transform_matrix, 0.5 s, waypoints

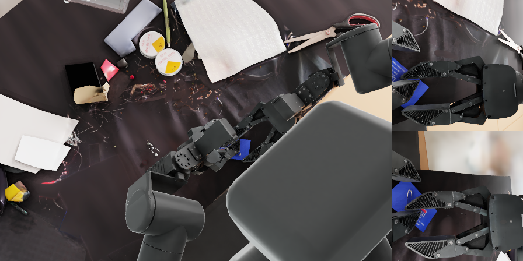R 191 -72 15, -2 84 -55, 100 0 -4, 46. L 227 -70 19, 1 -67 -74, -100 2 -3, 46. Camera 138 91 1028, 14 -11 -98, -60 -80 0
right matrix: 0.029 0.999 -0.020 0.191 0.550 0.001 0.835 -0.072 0.835 -0.035 -0.550 0.015; gripper: 0.046
left matrix: -0.038 -0.999 0.012 0.227 -0.740 0.020 -0.672 -0.070 0.672 -0.034 -0.740 0.019; gripper: 0.046

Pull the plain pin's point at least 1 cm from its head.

right matrix: 0.034 0.999 -0.020 0.191 0.562 -0.003 0.827 -0.072 0.827 -0.040 -0.561 0.016; gripper: 0.045
left matrix: -0.037 -0.999 0.014 0.225 -0.740 0.018 -0.672 -0.069 0.672 -0.035 -0.740 0.021; gripper: 0.045
